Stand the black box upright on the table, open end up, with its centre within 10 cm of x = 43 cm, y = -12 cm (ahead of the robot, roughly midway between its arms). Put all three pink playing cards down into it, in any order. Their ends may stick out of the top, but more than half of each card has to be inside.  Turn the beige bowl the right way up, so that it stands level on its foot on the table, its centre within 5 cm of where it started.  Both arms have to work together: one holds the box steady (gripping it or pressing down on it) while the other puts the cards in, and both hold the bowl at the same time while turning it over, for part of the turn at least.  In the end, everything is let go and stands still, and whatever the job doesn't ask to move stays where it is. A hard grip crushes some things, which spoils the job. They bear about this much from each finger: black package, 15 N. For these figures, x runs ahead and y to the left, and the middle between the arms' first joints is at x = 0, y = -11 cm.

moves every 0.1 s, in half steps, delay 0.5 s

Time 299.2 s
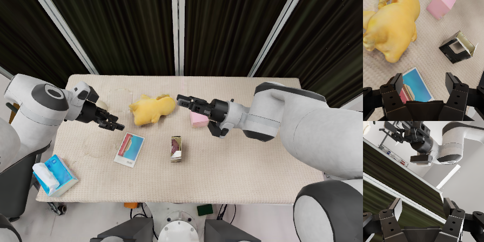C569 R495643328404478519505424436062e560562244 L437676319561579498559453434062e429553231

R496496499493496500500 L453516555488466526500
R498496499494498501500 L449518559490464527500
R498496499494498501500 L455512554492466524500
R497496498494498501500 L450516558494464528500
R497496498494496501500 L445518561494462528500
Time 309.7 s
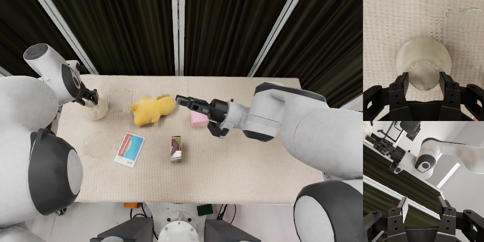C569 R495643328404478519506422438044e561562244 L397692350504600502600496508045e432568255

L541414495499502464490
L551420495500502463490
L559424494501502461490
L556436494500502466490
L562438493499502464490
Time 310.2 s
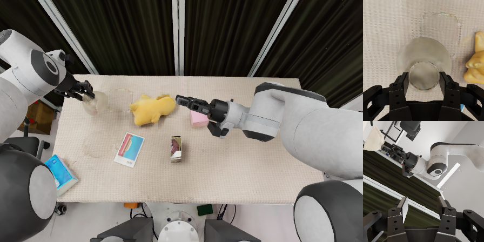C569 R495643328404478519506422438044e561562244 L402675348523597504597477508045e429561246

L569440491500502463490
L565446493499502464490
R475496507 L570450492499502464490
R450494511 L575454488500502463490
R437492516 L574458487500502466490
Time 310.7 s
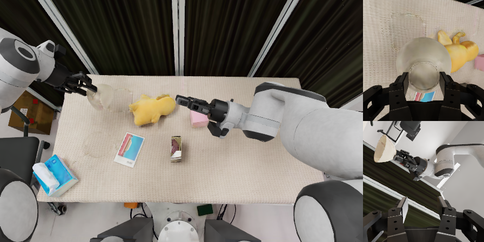C569 R495643328404478519506422438044e560562244 L414660346546588506588453507045e426557240

R423490521 L579460483499502464490
R418488524 L581458480500502463490
R422490525 L577460479499502464490
R430492525 L578458478500502463490
R440494525 L575458478500502463490
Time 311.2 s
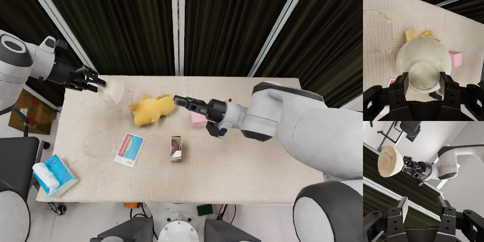C569 R492643328404478518507422438044e560562244 L426651345563577507577436505045e426556238

R450494525 L571460478500502466490
R462498524 L551470481499502474490
R462498524 L529482484499502484490
R461498526 L511488488497500490490
R458498527 L503492490498500493490
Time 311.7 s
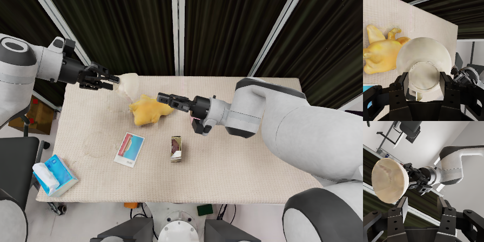C569 R478640329404479517506422438044e556562244 L443643344580559507559419504045e427555236

R465500524 L499494492
R468502524 L499494492
R473504523495502504500 L499494492
R473504523495502504500 L501494491
R471504523495502504500 L501494491
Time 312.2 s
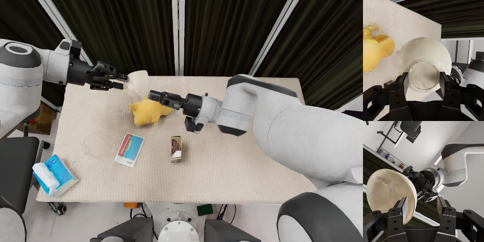C569 R472639331404479517506423437044e554562243 L450640343585552508552414503045e427554235

R471502523495502504500 L500496493
R468502524495502504500 L499498494
R475504521495504504500 L501498496
R480506520495504504500 L500498497
R486508519494504505500
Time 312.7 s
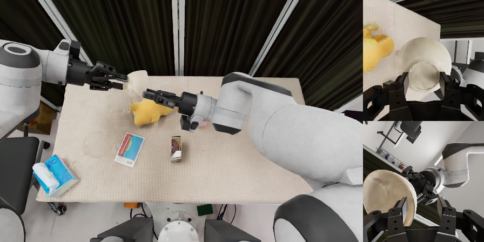C569 R468638331404479517506423437044e553562243 L450640342586551508551414503045e427554235

R489508519494502505500
R490508520495502504500
R489506519495502504500
R490506517495502504500
R490506517495502504500
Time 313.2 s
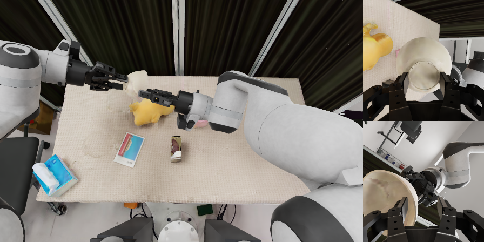C569 R465637332404479517505423437044e552562244 L450640342586550507550414503045e427554234

R490506517495502504500
R490506517495502504500
R490506517495502504500
R490508517495502504500
R491508516
R492506511
R496504509
R497502508
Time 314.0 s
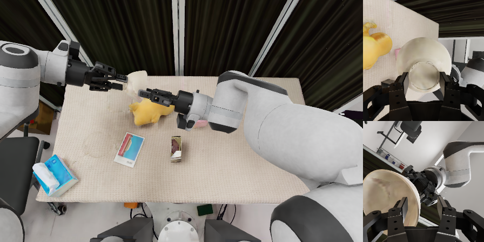C569 R465637332404479517506423437044e552562244 L450639341586550507550413503045e427554234

R498502506
R498502506
R499502504
R499502504
R499502504
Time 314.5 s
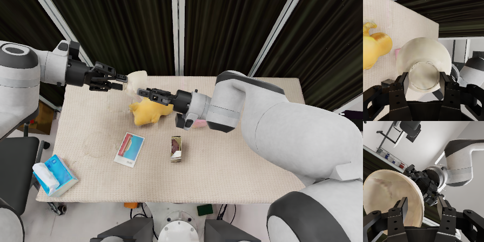C569 R464638333404479518506422438044e551563245 L449639341586550507550413503045e427554234

R506500505499502502460
R514496505499502502460
R512496504499500502460
R510496503500500500469
R507496500502500501479
R505496496502500501489
R500496497502500487495 L498506499501500486490
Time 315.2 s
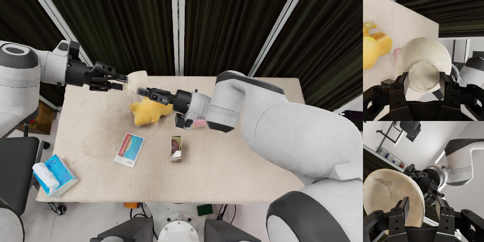C569 R464638334404478518506421438035e551563245 L450639341586550507550413503045e427554234

R495496496503500472495 L494512498501500471490
R489494495503500458495 L492516497503502458490
R486492492503498448495 L492518497505502449490
R486490492506500445495 L495516496506504445490
R486490492506500445495 L497516498507504446490
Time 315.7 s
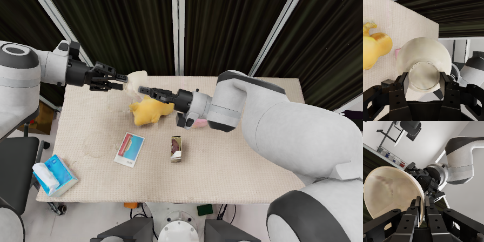C569 R465638335404478519506421439005e551563244 L450639341587550507549413504045e426555235

R488494493505500446495 L501518498507504446490
R489496495505500446495 L503522500509504447490
R495498496504500461495 L506516502507506463490
R495500496503500465495 L507516500508506466490
R495500496504500468495 L507514500508504469490
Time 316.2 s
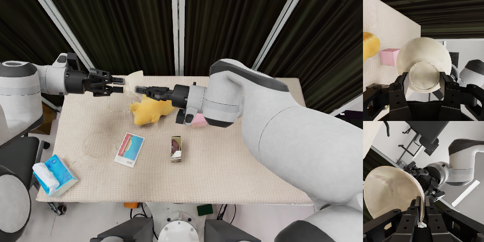C569 R462638335402506518484424437005e550558236 L447644341597523509523403503045e422561244

R495500496504498468495 L507514500508504469490
R492500494503500465495 L507514500508504466490
R492502494503500465495 L507514498508504466490
R490502493503500465495 L507516498509504464490
R495500494503498472495 L507512498507504473490
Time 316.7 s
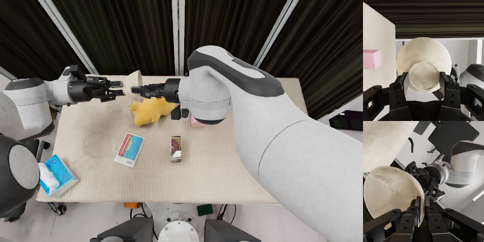C569 R460638334406529519466431436005e548554229 L447647341600499509499400502045e417569253

R496500495502498484495 L506506499507504483490
R501498496501498491495 L506500499506502492490
R501496496 L506498499507502498490
R501494496 L504496498507502498490
R502496494 L504498498507502498490
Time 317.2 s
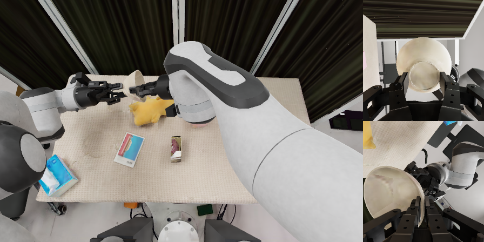C569 R458639334414546519453440435005e546553226 L447650341597480509479402500045e413577260

R502496494 L504498498504502498490
R502496494 L505498496
R502496494 L505498496
R502496494 L505498496
R502496494 L505498496
R502498494 L505500496
R502498494 L505500496
R500500493 L504502495
R500502493 L502504497
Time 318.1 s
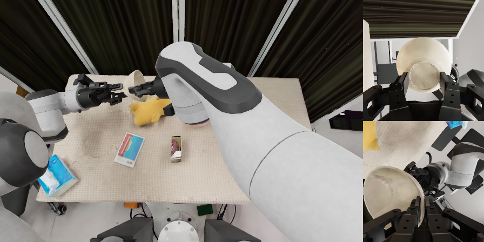C569 R458639335416550519451442435005e546553226 L448650342596475509475403500045e411580262

R500502493 L502504497
R500502493 L502504497
R500502493 L502504497
R500502493 L501504496
R500502493 L501504496
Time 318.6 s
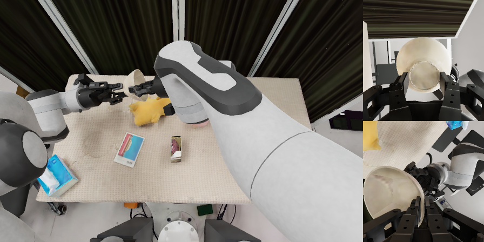C569 R458638335416551519450443435005e546553226 L448650342596474509474403499045e411580262

R500502493 L501504496
R500502493 L501502496
R500502493 L501502496
R500502493 L502502497
R500502493 L502502497
R501502496 L502502497
R501500496
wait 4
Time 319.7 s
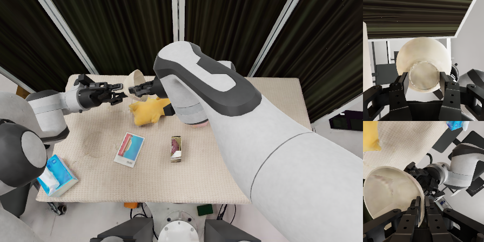C569 R458638334416551519450443434005e546553225 L448650341596474508474404498045e411580262

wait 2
L500502500500500500520
L500502500500500500520
L500502500500500500520
L497502500500500500513
R507498508 L494504501
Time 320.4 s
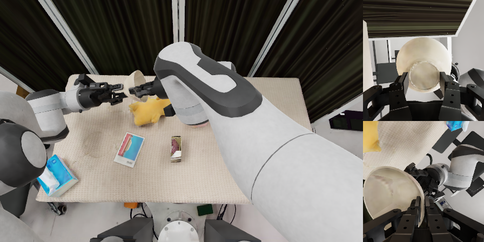C569 R458639334416551519450443434005e546553225 L448650341596474507474403498045e411580262

R507496510 L493504500
R507496510 L493506500
R506496509 L493506500
R506496509 L493504500
R504496508 L493504500
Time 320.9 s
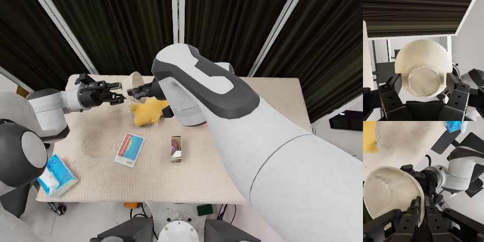C569 R457639332416552518451443434005e546553225 L449650341596474506474403498065e411580262

R504496508 L493504500
R502496507 L493504500
R501496506 L477508498
R501496506 L458514497
R499496504 L433510490499498502500
R499498502 L415502485
R499498502 L405486478499498502500
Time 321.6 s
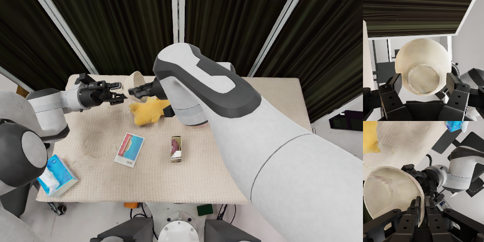C569 R458639333416552519450443434005e546553225 L449650341596474506474403498065e410580262

L403474474499496504500
L407466472498496506500
L435468477
R486510499506496495495 L439460475
R476520500511492488495 L438456472496500505500
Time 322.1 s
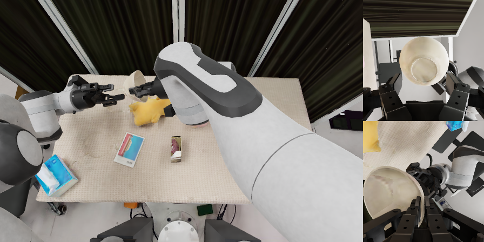C569 R458639334416551519450443434005e546553225 L440652340597475508476403498065e407581261

R465532497517488480495 L428452470494498505500
R467534501517490480495 L442458475494498505500
R464540506518488479495 L436454473494498505500
R461546509521486478495 L434452472494498505500
R461550513523484475495 L425450470492498507500
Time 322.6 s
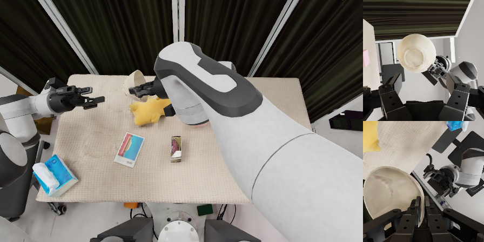C569 R458638333416551519451443434005e546553225 L424649336597478510478402495065e402581258

R468544514520488480495 L441458476492498504500
R465544514520488480495 L437456474492498504500
R463544513521486478495 L433454473492498504500
R459548512520484475495 L425452470494498505500
R463540513517486480495 L441458476492498504500
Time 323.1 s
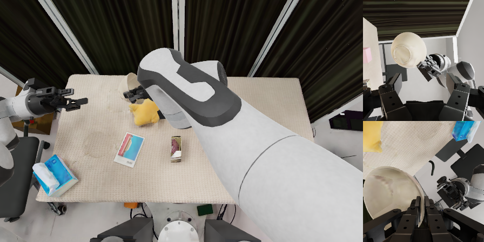C569 R453642331420558517451454426005e544553226 L411644331598482511482402495065e398579254

R462542514517486480495 L437456474492498504500
R461542516518486479495 L434456474494498505500
R459546515519484477495 L427452471494498505500
R462538514516490482495 L441458476495498504500
R461540513516490482495 L436458476493498502500
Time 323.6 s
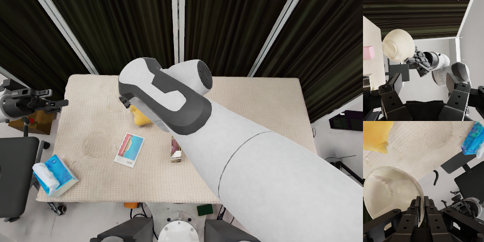C569 R448647331426566516453467418005e540555229 L398639327598486514486401495065e395578251

R459542515517488480495 L432458475492498504500
R458544517517486477495 L424456472494498505500
R464538516513488482495 L438464477495498504500
R455546517518486479495 L461476486494500501500
R447554518522480474495 L484488495494502498500
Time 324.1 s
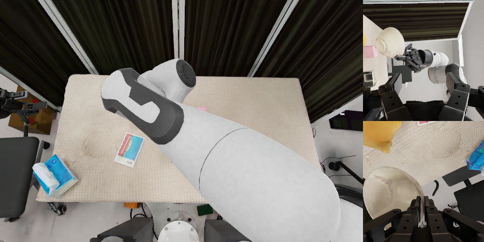C569 R442653330432572515459480411005e536558232 L385633322598489516490401495065e391577247

R437562518525476469495 L499494502494504498500
R427568519528474468495 L503496502494504498500
R423572521528472468495 L503494502494502498500
R423574523531472468495 L503492502494502498500
R424574526531472468495 L503490502494502498500
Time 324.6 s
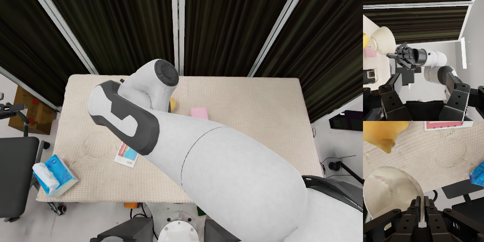C569 R437658330440579514467492406005e532561234 L374628318598493519493400496065e387577244

R423574528531472468495 L503490502494502498500
R422574529531472468495 L503490502494502498500
R420574528531472468495 L503490502494502498500
R421574527529470467495 L503490502494502498500
R421576527528470466495 L503492502
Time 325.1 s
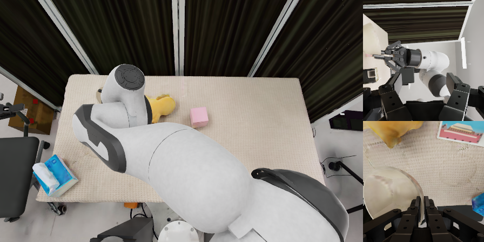C569 R427669330455588516486510402005e522568237 L373628318598493519493400496065e387578244

R421576527528470466495 L503494502
R420576528528470466495 L502496501
R426578527525474469495
R435576524522478474495
R448564524516484482495
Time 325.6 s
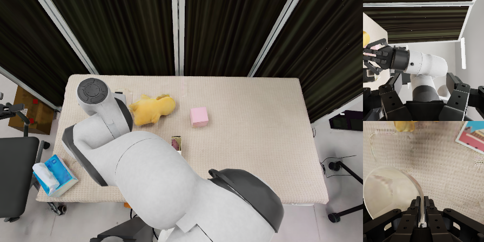C569 R416680331470592524508527404005e509580238 L374628318598492518493400498065e387578244

R462556522511490488495
R473548520510494493495
R480542517508496496495
R483536513507496498495 L500498503
R484532508507498498495 L500498503
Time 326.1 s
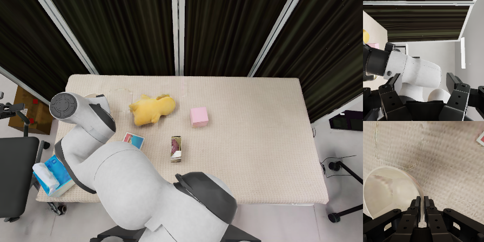C569 R407692333483594531530534411005e498594238 L374627318598493517493400499065e387578244

R482528507506498499495
R484528508506498499495
R484524508506498499495
R485526507506498499495
R485526507507498500495
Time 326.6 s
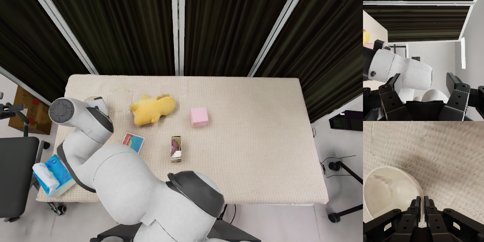C569 R404700334486594532534535413005e495602239 L374627318598493518493400499065e387578244

R485522507507498500495
R485518507507498500495
R484514508506498502495
R484512508506498502495
R484510508506498502495
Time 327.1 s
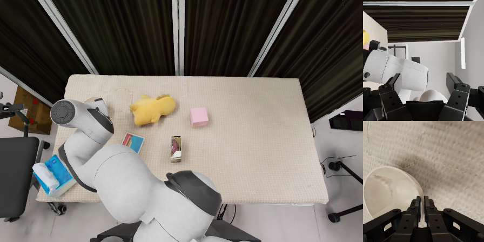C569 R404703334487594532534535413005e494604240 L374627318598493518493400499065e387578244

R484512508506498502495
R484512508506498502495
R487512508506498502495
R488510506
R491510506
R491510506
